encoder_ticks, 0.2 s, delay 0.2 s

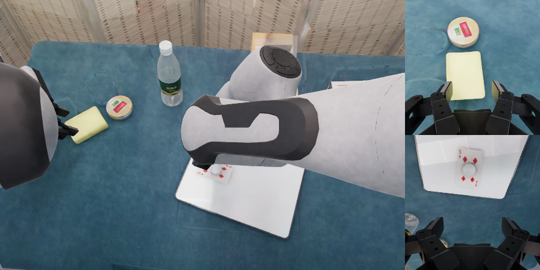R joints -18 13 48 -136 19 156 63, 465 59 143, 4 36 -93, -99 11 0, 85. L joints -9 25 35 -126 -67 133 84, 534 414 77, 30 -39 -87, -80 -60 0, 58. Camera 90 18 832, 50 5 -86, 10 -99 0
1847,2201,2594,503,2268,3824,2763,85,1946,2337,2441,616,1284,3557,3002,58

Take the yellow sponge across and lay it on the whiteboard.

1820,2188,2621,499,2313,3815,2723,85,1960,2348,2441,625,1273,3556,3000,85
